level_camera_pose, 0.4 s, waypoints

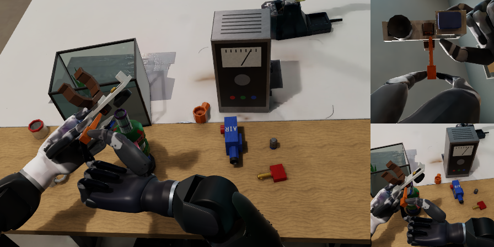R -220 445 364, -53 -52 67, -75 66 -9, 12, tips -19 80 180, -21 121 188, -26 87 129, -44 91 126, -64 96 121. L -228 472 436, 74 -67 6, 18 29 94, 31, tips 10 94 158, 9 156 163, 19 114 109, 37 109 105, 54 114 103. Camera 710, -11 76 64, 99 14 0
R445611341447448567425566491012t500500500i500500500m500500500r500500500l500500500 L443618359574433506518529594031t500500500i500500500m500500500r500500500l500500500

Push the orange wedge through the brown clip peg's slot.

R445611342447448567425566491000 L443618359574433506519529594000
